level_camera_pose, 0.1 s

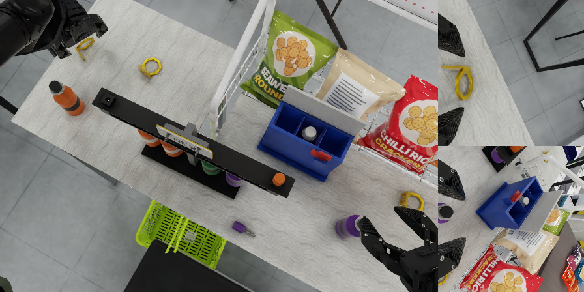R 302 766 78, -20 71 68, 96 -1 29, 61. L -344 934 523, -17 96 21, 81 1 59, 80. Camera 975, 0 96 26, 100 0 0
R576692269480571568596499529061 L414734381483596521581501559080

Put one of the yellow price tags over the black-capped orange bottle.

R576692269480571568596499529062 L414734381484596522581500559045
